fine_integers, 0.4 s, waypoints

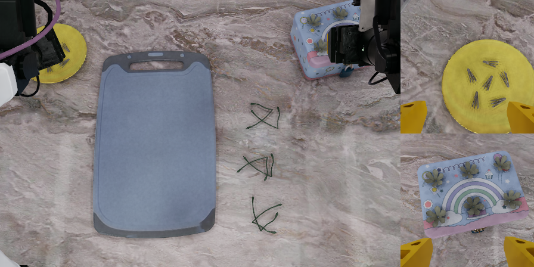R 455 -275 159, 62 1 -78, 6 -100 4, 62. L 472 347 100, 58 29 -76, 42 -91 -2, 68. Camera -1 -10 871, 36 2 -93, 1 -100 -2
45504,-27529,15913,29508,1029,10301,6209,47173,34662,9989,-27318,-5968,-10069,6841

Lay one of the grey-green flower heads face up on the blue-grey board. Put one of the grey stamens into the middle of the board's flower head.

47358,-23689,14030,31005,2875,5079,4734,49619,35513,8168,-28105,-8963,-5651,5476
